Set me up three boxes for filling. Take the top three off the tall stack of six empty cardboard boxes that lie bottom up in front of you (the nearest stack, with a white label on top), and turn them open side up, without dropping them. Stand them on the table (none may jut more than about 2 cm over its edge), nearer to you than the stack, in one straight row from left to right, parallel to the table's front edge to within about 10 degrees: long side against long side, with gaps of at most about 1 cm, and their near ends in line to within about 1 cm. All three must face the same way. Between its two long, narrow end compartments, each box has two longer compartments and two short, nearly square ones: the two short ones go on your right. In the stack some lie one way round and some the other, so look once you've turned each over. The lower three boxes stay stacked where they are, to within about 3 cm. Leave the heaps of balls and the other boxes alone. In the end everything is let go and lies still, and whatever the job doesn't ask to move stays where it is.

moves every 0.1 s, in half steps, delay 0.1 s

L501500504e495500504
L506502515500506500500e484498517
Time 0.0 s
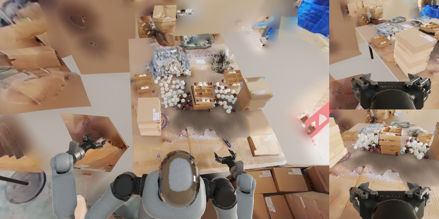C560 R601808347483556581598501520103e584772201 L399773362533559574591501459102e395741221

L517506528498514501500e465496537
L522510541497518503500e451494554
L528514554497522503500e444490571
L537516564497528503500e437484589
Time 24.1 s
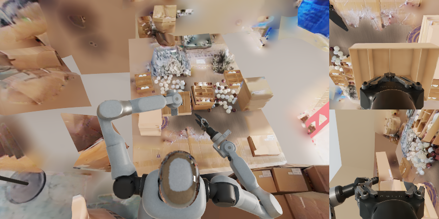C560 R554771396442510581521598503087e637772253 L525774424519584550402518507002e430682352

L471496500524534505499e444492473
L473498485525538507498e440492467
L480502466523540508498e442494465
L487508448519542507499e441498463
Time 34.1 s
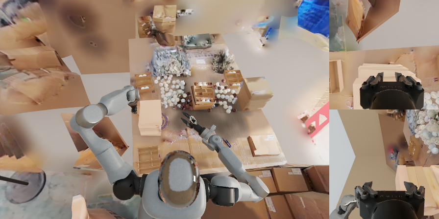C560 R528784407424495565494600501087e631780280 L448798419500599516493484598033e413674338

R410550526498478507500e481492606
R417554522498478501500e481482606
R428552519499478496500e482474601
R444548523500480494500e480466595
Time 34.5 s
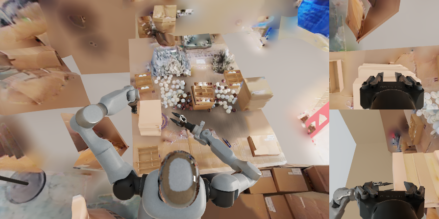C560 R510793410415492552490600499087e627778301 L448798419500599516493484598033e413674338

R459544522502482491500e482462587
R472538525501486489500e483460576
R484534523503488489500e486460565
R492526521504490491500e488464551
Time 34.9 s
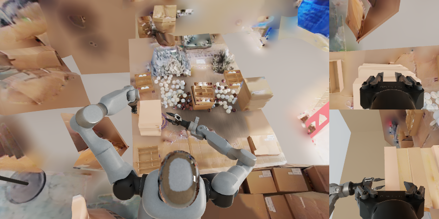C560 R502800414409496541496600500087e623771316 L448798419500599516493484598033e413674338

R499520519502494491500e492472536
R501512512502498493500e495482520
R502506506e498492509
R503504503
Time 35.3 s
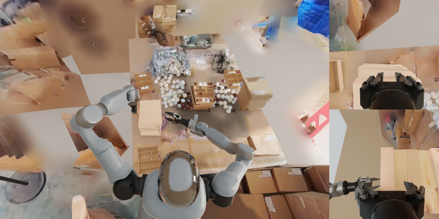C560 R502803416408499539500600501087e622767322 L448798419500599516493484598033e413674338

R503502503
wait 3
R492498500 L504508501
R481498499 L508516500500498500500
R474496497499498502500 L510520499
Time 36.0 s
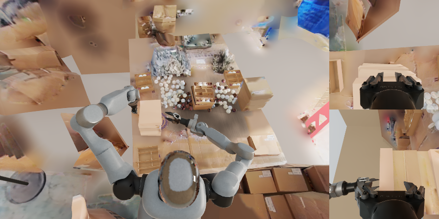C560 R501803417408500539500600501087e621767322 L449800419500599516492484598033e414675339

R476496497 L510520499
R487500500e496490514 L510520497
R496502499e500486513 L510520497
L512520499500498500500
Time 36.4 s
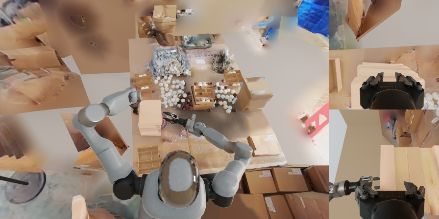C560 R498802416408499538499600500087e620767324 L451804419499599516492484598033e415676341

L512520499e518500511
L514510498e522494510
L515502500
L517496501
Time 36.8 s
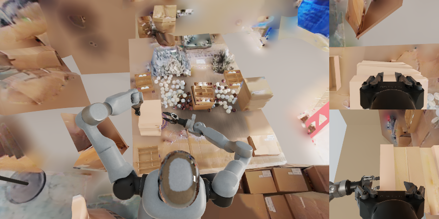C560 R498803416408499538499600500087e620766325 L454806419499599516491484598033e418676343

L520492503
Re501488510 L521490502
Re501486510 L521490502
L513494500
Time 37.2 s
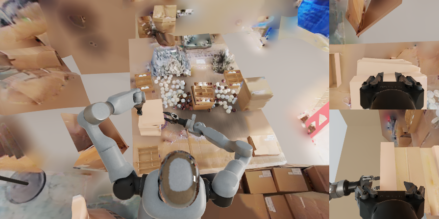C560 R498803416408499538499600500087e620765325 L458805419499599516491484598033e420675343

L511496501e522488504
L513498502e524486503
L514496504
L505498503
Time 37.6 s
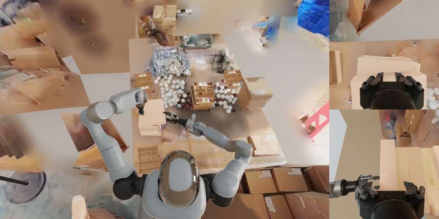C560 R498803416408499538499600500087e620764326 L460804420499599516491484598033e423674344

L504498501
Re501486510 L509498502
Re501486510 L513498502
L513500502e522492504
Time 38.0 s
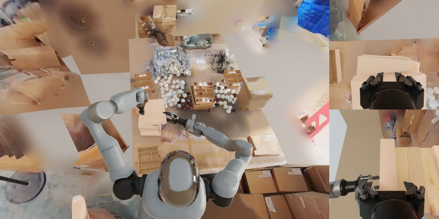C560 R498803416408499538499600500087e620763327 L462804420499599516491484598033e424673344

L507500502e521490502
hold
hold
hold
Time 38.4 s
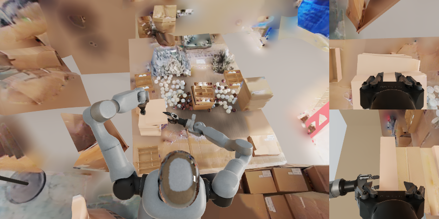C560 R498803416408499538499600500087e620763327 L463804420499599516491484598033e427673345

hold
hold
hold
hold
R500498500500500500460
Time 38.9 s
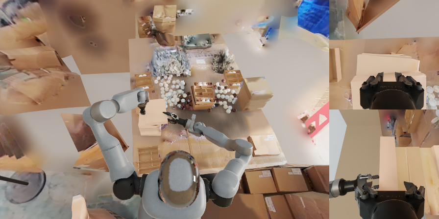C560 R498803416408499538499600500087e620762327 L463804420499599516491484598033e427672345

R500498500500500500460
R500500500500500500460
R500500500500500500460
R500500500500500500460
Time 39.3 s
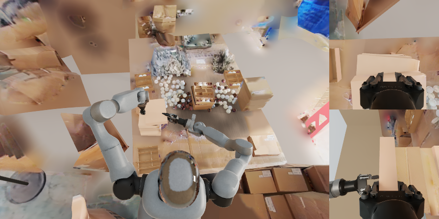C560 R498803416408499538499600500045e620762327 L463804420499599516491484598033e427672345

R500500500500500500460
R500500500500500500460
R500500500500500500460
R500490500 L493494498
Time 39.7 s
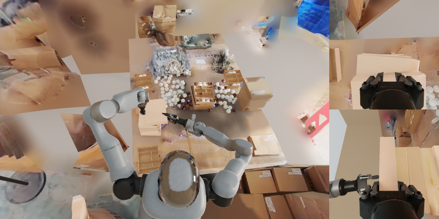C560 R498803416408499538499600500045e620762327 L463804420499599516491484598033e426672344

R500482500 L487486498
R500474500 L482484497
R501472502 L482486497
R502472501507502496490 L482486495
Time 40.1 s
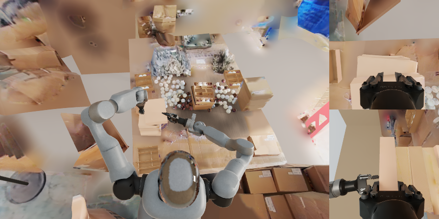C560 R498799416408500539500600501045e622760327 L459800420499599517491483598033e425670342

R504472501514504492490 L482484495
R504470499516506491490 L482484495
R504470499515506494490 L482486497
R503472497515506494490 L482486497
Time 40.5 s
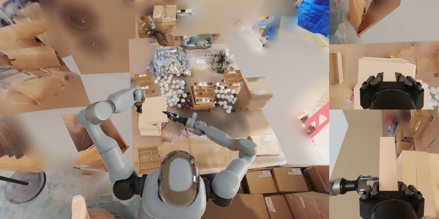C560 R499794416410501543507599511045e625758325 L456797419499599517491483598033e423669340

R504472499516506491490 L480484495
R503472497516506491490 L480484495
R504470499514506492490 L482486495
R503472497514506492490 L489490497
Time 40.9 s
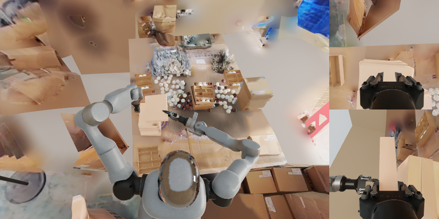C560 R500789416412503548514597521045e628755324 L452794419499599517491483598033e421667338

R501470498516506491490 L493494498
R501472498516506491490 L495498497
R503472497516506491490 L496500499
R503474497514506492490
